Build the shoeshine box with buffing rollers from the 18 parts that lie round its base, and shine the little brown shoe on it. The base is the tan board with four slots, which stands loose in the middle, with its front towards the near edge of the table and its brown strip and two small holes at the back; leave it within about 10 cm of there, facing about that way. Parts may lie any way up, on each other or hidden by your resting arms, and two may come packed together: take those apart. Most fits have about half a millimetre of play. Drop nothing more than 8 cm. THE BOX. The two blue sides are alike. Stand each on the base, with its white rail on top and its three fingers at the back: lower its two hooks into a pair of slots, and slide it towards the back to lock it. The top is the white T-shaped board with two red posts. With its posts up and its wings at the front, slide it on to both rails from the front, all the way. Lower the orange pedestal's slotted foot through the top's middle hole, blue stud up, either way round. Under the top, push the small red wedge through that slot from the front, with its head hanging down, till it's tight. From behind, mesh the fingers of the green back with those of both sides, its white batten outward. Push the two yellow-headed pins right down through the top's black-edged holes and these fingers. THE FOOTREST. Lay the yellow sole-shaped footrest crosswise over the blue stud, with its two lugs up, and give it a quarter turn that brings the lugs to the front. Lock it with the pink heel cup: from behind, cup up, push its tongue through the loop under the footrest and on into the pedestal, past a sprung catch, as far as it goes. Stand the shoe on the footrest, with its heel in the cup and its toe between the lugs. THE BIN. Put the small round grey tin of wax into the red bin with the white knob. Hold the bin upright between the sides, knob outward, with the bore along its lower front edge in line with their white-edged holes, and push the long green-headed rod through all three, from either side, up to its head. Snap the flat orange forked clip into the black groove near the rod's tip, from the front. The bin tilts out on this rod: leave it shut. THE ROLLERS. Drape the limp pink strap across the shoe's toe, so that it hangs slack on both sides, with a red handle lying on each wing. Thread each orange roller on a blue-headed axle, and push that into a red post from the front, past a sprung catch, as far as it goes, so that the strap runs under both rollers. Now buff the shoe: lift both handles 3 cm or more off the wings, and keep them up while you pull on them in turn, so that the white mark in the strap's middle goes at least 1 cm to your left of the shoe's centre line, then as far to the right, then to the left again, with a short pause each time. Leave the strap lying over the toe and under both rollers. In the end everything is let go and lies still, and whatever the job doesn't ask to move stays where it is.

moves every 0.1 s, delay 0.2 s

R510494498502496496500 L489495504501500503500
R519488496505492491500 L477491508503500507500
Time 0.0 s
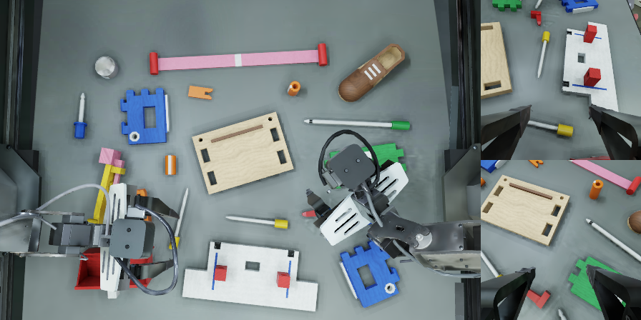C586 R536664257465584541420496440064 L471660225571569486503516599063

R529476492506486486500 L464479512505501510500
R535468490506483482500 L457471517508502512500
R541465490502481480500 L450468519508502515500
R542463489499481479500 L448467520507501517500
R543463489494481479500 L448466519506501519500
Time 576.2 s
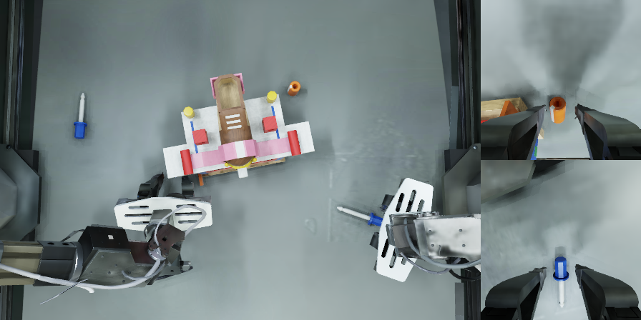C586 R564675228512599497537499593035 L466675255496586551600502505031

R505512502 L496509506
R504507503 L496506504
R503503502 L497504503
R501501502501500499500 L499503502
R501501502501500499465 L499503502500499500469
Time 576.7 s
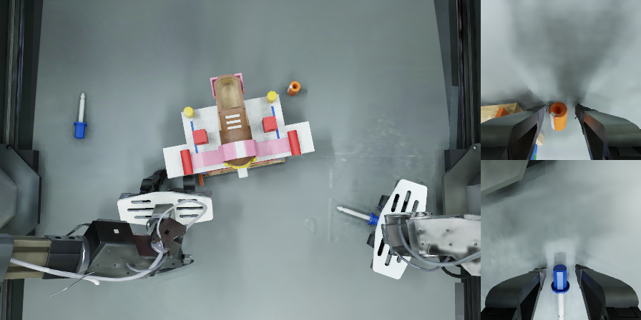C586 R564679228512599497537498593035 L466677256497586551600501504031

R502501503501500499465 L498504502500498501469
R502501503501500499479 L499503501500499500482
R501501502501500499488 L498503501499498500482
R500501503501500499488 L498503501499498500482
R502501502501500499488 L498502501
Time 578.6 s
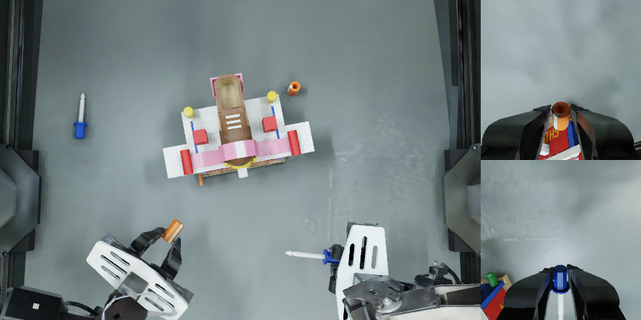C586 R536655216497599512513489599013 L470656228520591537578509437019

R457478487506497508490 L518469473501539502490
R466482491505498506490 L518468473502540501490
R479488497503499504490 L520471477502536500490
R489493501502500502490 L522475480503533500490
R495497502 L524483486502521499490
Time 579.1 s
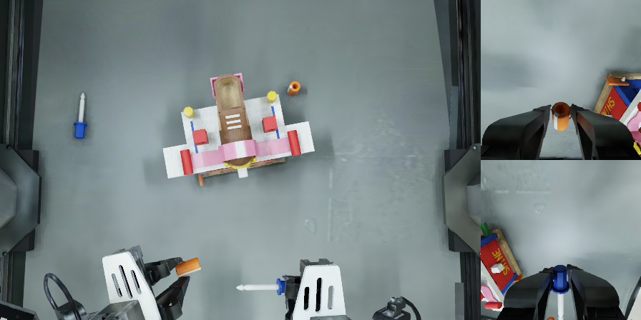C586 R518647209485597519507482598013 L478645217532592523525515404019

R497497501 L525490493500511499490
R497497502 L517496497500504499490
R497497502 L509497499
R497497503 L503497499
R497497503 L503495499
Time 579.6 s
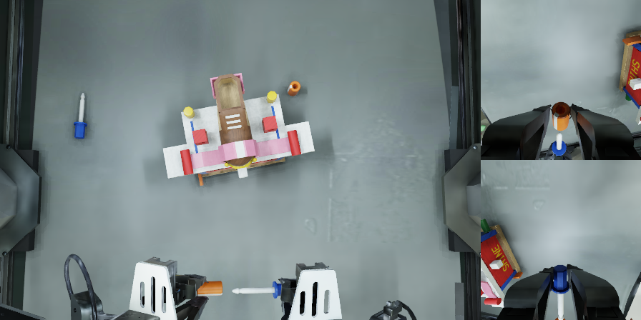C586 R517647208485597519507482598013 L486640213537592516500517401019

R497497503 L502496499
R497498503 L502496499
R497498503 L502496499
R497498503 L502496499
R497497503 L502497499
R496497503 L501497499
R497497503 L502496499
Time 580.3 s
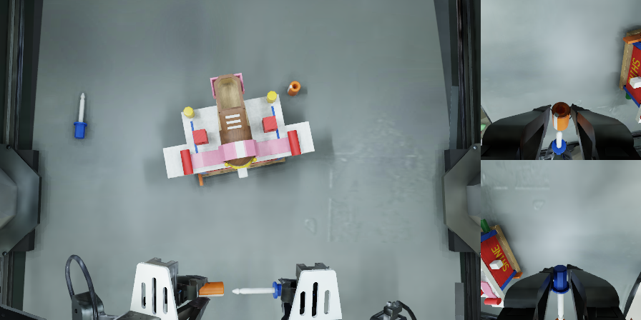C586 R517647208485597519507482598013 L487640212537592516500517401019

R497498502 L501498499
R497498502 L501497499
R497497502 L501496499
R497497502 L501497499
R497497502 L501497499
R497497502 L501497499
R497497502 L501497499
R498498502 L501497499
R498499502
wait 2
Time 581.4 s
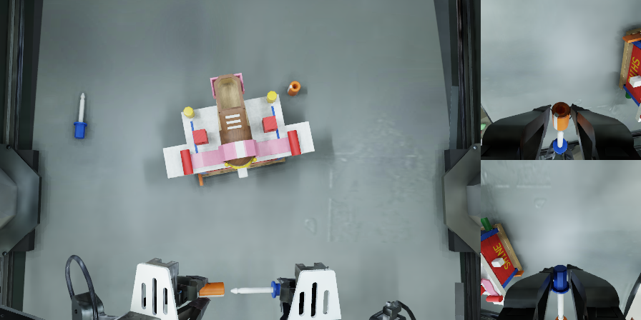C586 R517647208484597520507481598013 L487639212537591516500517401019

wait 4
L503500500499500500490
L507500500497500500490
L505502501
L505503502
L504502501499500501490
L504502501
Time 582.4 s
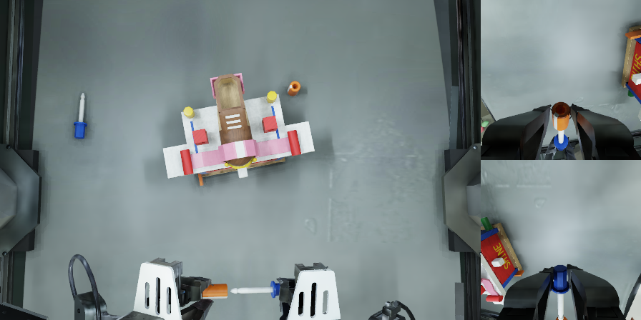C586 R517647209484597520507481598013 L488638212538592513499515401019

L504502501
L505503501
L505504501
L506504501
L506504501
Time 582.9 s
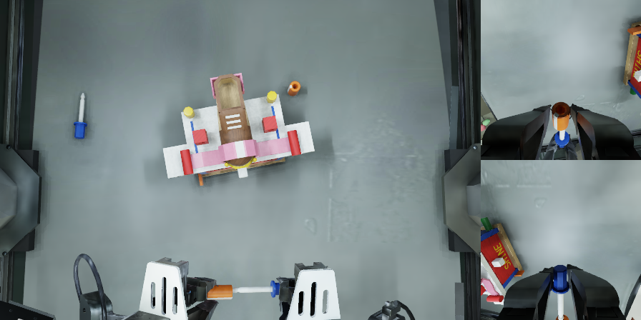C586 R517647209484597520507481598013 L490638212538592512498514401019

L507504501
L508503501
L508503500
L508504500
L507503500
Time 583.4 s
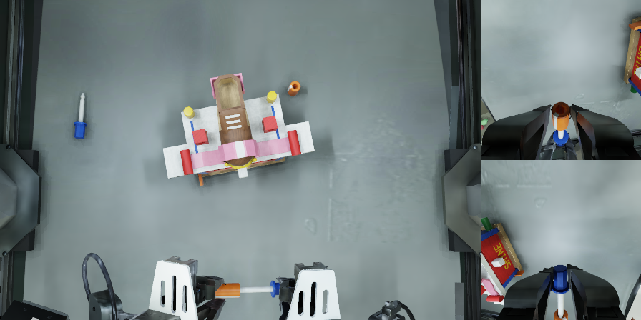C586 R517647209484597520507481598013 L493639212537592513499514401019

L507503500
L508503500
L507503500
L507502500
L508502500
